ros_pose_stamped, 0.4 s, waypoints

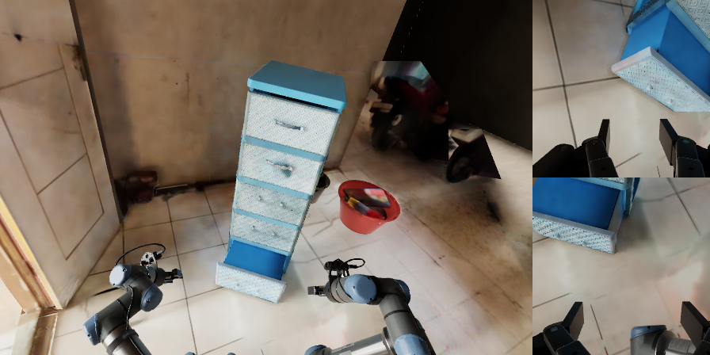R 257 -256 578, 48 0 -88, 0 -100 0, 88. L 407 334 379, 46 -47 -75, 9 -81 57, 48. Camera -272 144 1465, 81 -14 -57, -5 -98 17
right_pose: {position: {x: 0.2570, y: -0.2565, z: 0.5777}, orientation: {x: 0.969, y: 0.002, z: 0.245, w: 0.001}}
right_gripper: {position: 0.0875}
left_pose: {position: {x: 0.4073, y: 0.3342, z: 0.3786}, orientation: {x: 0.928, y: 0.114, z: 0.216, w: 0.282}}
left_gripper: {position: 0.0477}

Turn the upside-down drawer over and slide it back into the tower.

left_pose: {position: {x: 0.4433, y: 0.2696, z: 0.3261}, orientation: {x: 0.780, y: 0.250, z: 0.132, w: 0.558}}
left_gripper: {position: 0.0478}
